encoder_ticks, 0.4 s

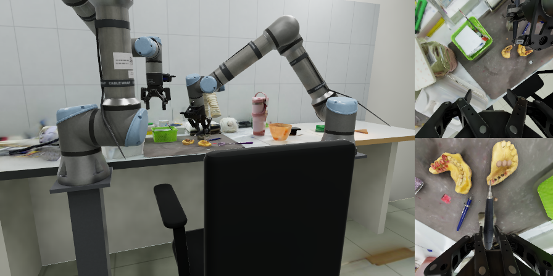R joints -27 -124 -91 -59 70 -77, 487 -31 41, 26 -22 -94, 63 77 0, 31. L joints -110 -88 -115 -67 90 19, 373 226 185, 0 0 -100, -63 -78 0, 87. Camera -856 351 316, 93 -29 -22, -29 -96 0
1740,633,1012,1373,2849,1172,31,800,1050,740,1280,3075,2265,87

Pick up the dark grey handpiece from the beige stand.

1747,651,1016,1348,2849,1178,44,800,1050,740,1280,3075,2265,88
